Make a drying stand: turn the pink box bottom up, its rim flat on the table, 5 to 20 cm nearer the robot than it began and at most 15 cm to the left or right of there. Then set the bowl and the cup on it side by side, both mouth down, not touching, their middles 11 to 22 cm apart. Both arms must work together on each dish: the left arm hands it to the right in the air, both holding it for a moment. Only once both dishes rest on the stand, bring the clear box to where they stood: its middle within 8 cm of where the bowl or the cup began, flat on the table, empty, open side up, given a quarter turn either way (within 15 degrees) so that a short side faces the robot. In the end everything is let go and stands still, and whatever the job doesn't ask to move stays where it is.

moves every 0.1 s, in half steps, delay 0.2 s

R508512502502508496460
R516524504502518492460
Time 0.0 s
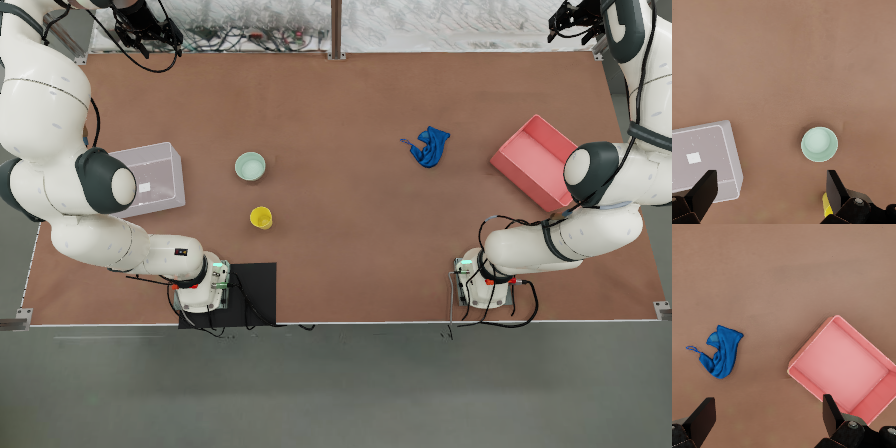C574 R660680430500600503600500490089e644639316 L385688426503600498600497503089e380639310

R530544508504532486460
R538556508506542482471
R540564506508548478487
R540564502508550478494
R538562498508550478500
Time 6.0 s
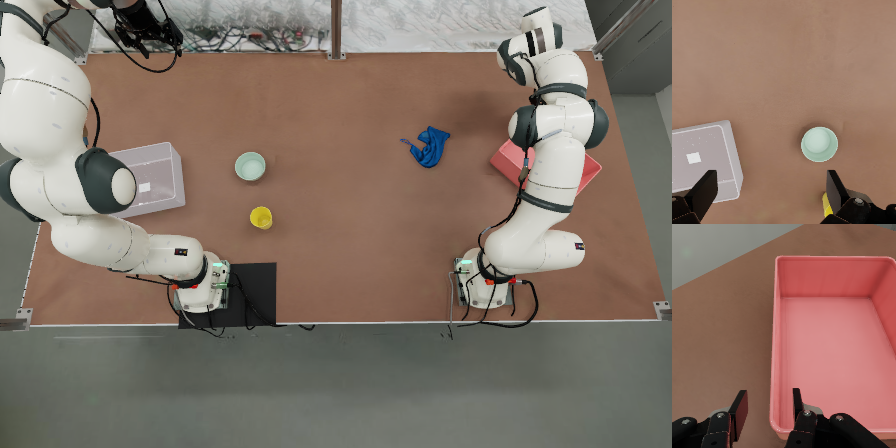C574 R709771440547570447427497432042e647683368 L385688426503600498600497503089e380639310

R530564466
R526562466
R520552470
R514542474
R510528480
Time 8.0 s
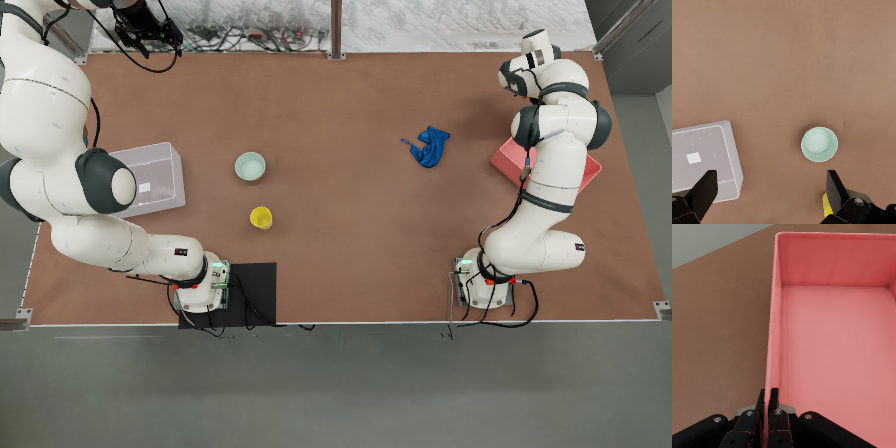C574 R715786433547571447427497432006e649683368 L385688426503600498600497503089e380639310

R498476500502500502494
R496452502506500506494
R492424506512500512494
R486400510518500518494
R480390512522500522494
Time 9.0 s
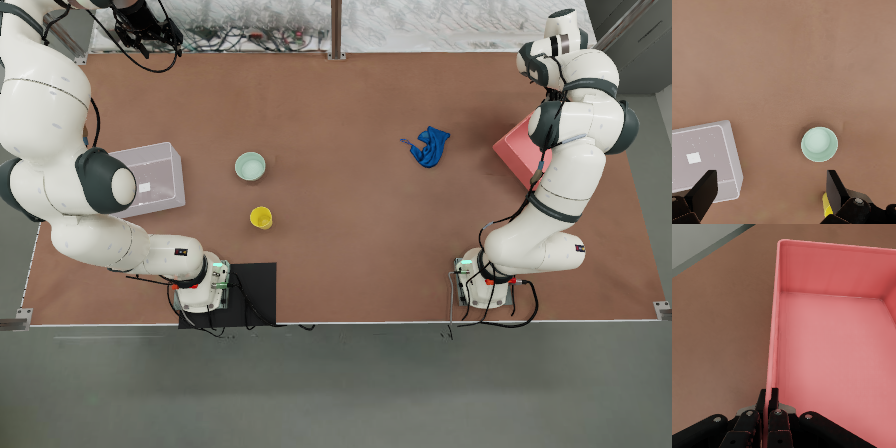C574 R713767436539582458426500432006e651668358 L385688426503600498600497503089e380639310

R446422518524494534494
R442420520526494534494
R436420523530494534494
R442430522526494532494
R436426521530494534494
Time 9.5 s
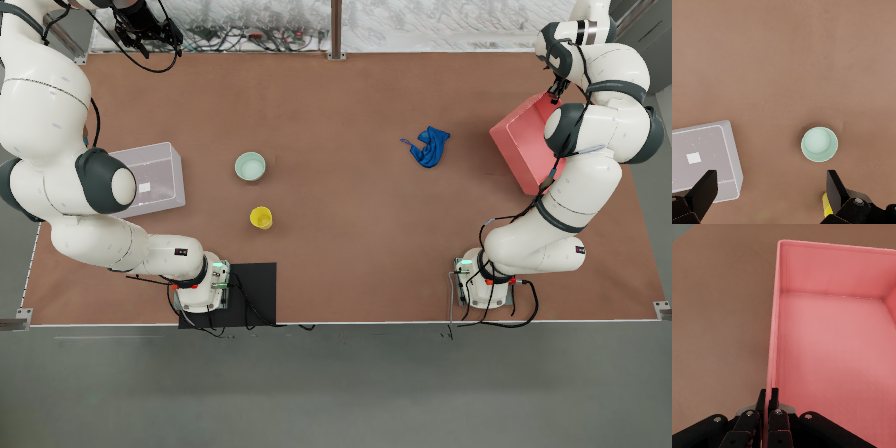C574 R705754439524593473427499432006e651657347 L385688426503600498600497503089e380639310

R430424523532494536494
R442436522528494530494
R438434520530494532494
R434432519534492536494
R430432519540492540494
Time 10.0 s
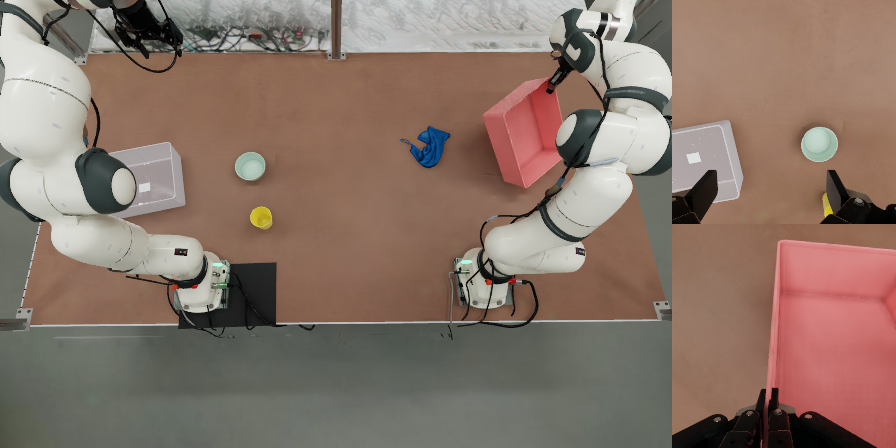C574 R694744443507599490427499432006e651650337 L385688426503600498600497503089e380639310

R434432513542494540494
R444438506540494538494 L504514494500500500460
R452444500540494536494 L506530488500500498460
R462456498538494534494 L512554478500500496460
R472464496536496532494 L518570470502500494466
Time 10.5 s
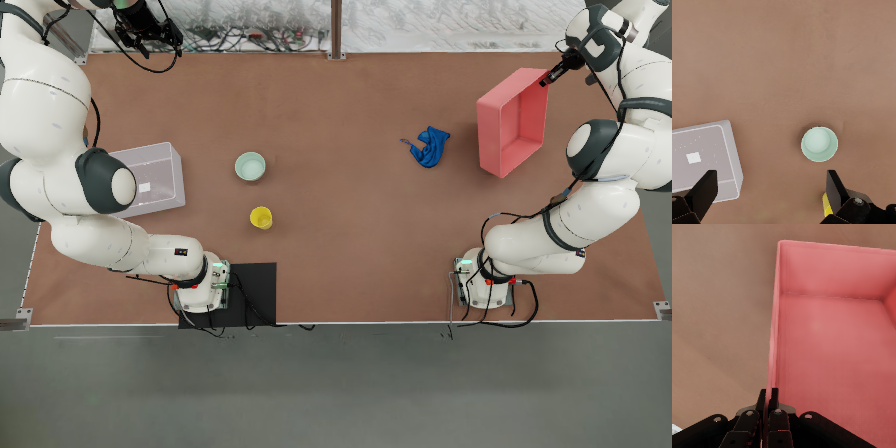C574 R684737445486598511428498431006e651644327 L385689426503600498600497503082e380639310

R482474494534496530494 L522578460504500492481
R488478494534496528494 L526578448504500492492
R496480492534496526494 L526576442506500492500
R502478492532496524494 L526574440506500492500
R510478490532498524494 L526574442506500490500
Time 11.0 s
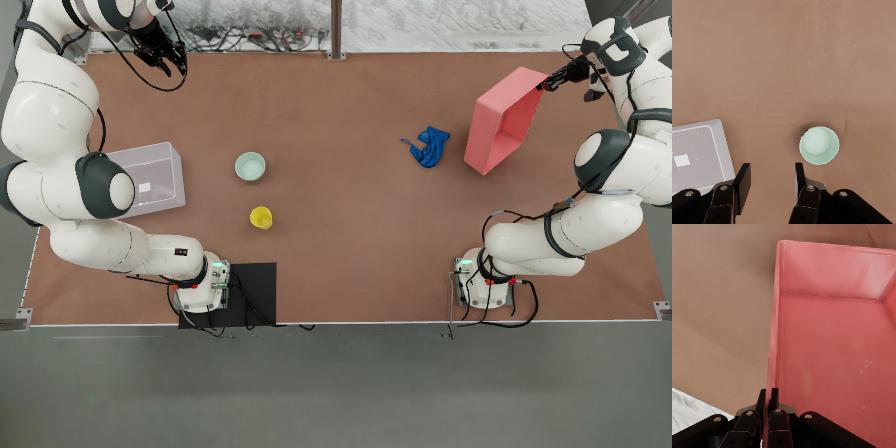C574 R680737441468591528429497429006e651641319 L387703424505600496600496504041e380638307

R516476488532498524494 L528576442506500490500
R526476486534498522494 L528576444506500490500
R532478482532498522494 L528576446506502492500
R536478478532498522494 L528574446506502492500
R540478476532496522494 L528572448506502490500
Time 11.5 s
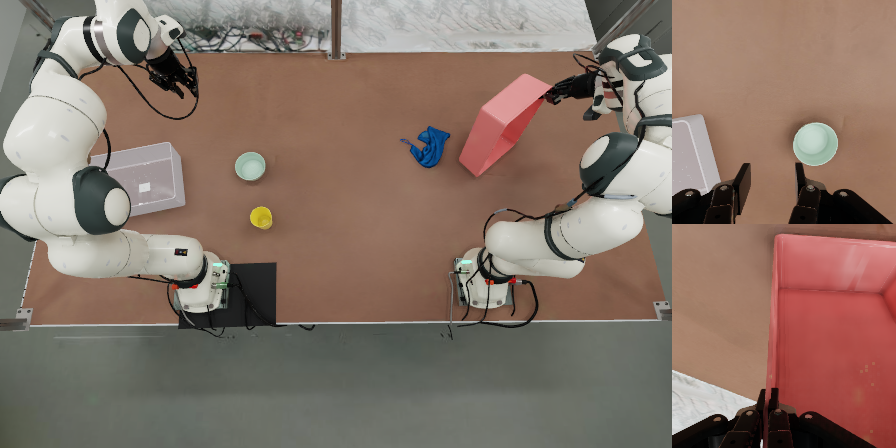C574 R682741435457581540429497429006e652640315 L390718417508600497600492505041e380637300

R540480476532496524494 L526572448506502490500
R542480476532496524494 L524570448506502490500
R546486474532498522494 L526570450508502490500
R552494474532498520494 L526570450508504490500
R560498472530498520494 L528570450508504490500
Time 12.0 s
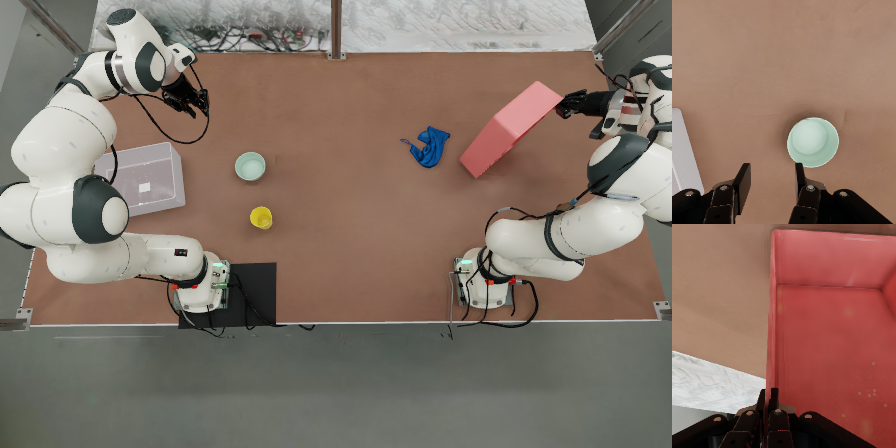C574 R689741426447568551429498429006e655640312 L394735410512599497599489505041e380637296

R566502469530496522494 L526568450506502490500
R574508465530496522494 L526568452506502492500
R580512461528498520494 L526568452508502492500
R586516461526498518494 L526568456508502492500
R588518461524498516494 L524570458508502490500
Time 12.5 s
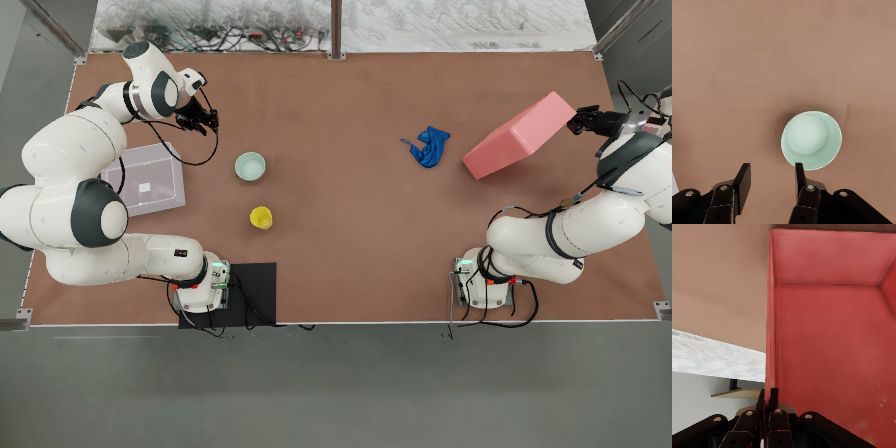C574 R697741415439552560429499429006e660641312 L397750403515599497599485505041e380637295

R590520463524496514494 L522572462506502490500
R592522463524496512494 L520574466506502490500
R598526463524498512494 L518580474504502492500
R600528463524498510494 L516582482504502492500
R586522479520498506494 L512562490504502494500
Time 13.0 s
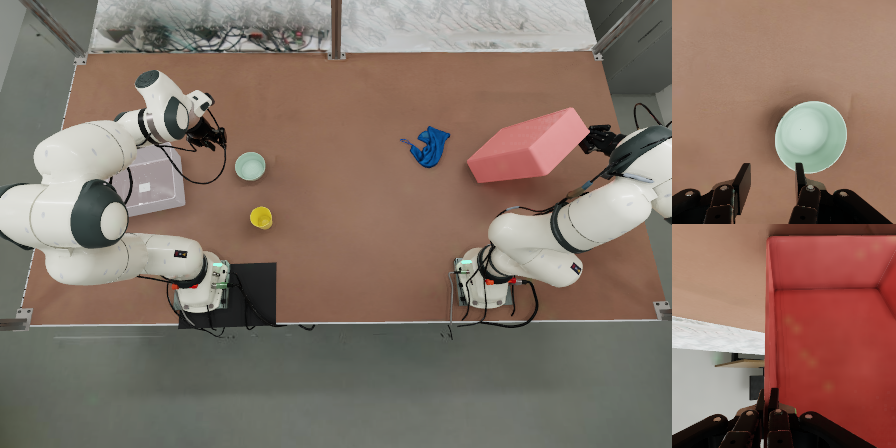C574 R706744404434538565429498429006e668644316 L400763397519598499598481504041e380637295

R582522485518498504494 L510558496502502494500
R578522489516498502494 L510550500502502494500
R576522491516500500494 L508546500504502494500
R574520491516500500494 L506542500504502496500
R570520493516500498494 L504536500
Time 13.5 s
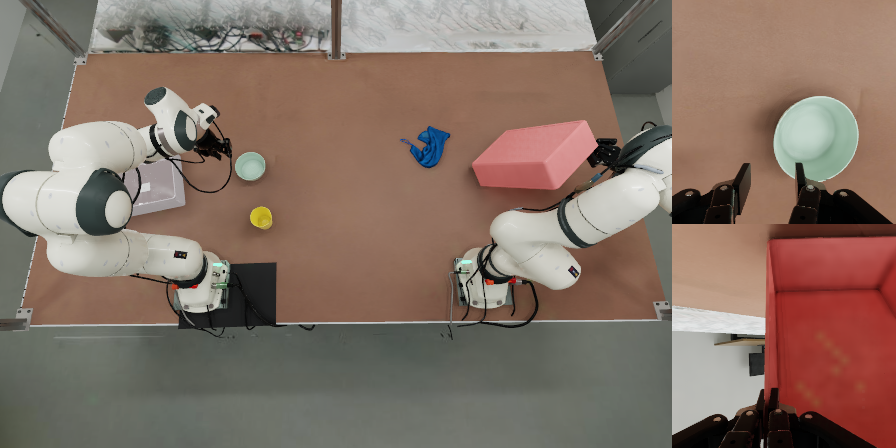C574 R715748395430524568430497429006e680652321 L402776394522598499597478504041e381638302

R566518497514500498494 L504528500
R562518500514500496494 L504522502
R560516502512500496494 L504520502504502496500
R558516502512500496494 L504518502
R558516502512502496494 L504518500
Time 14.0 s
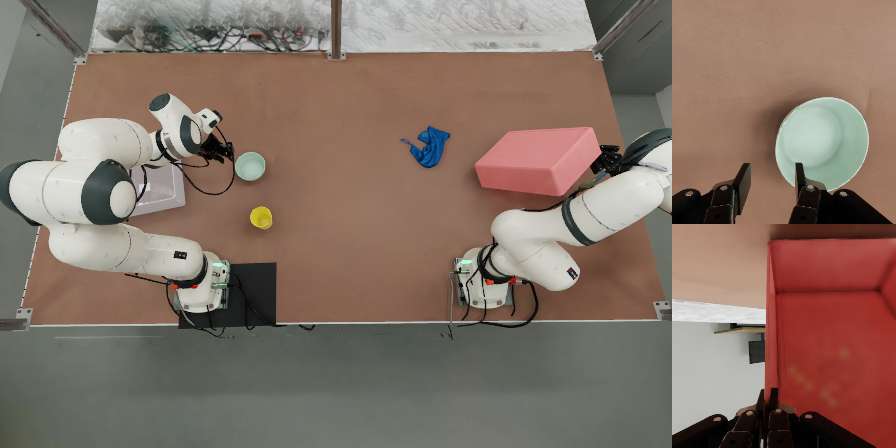C574 R719751391429517569430497429006e687657323 L402782394523597499597477504041e381638307

R556516504512502494494 L502516500
R552512506510502494494 L502512500
R550510510510500492494 L502508500
R548508512508500490494 L502504500
R546506514508500490494 L504502500
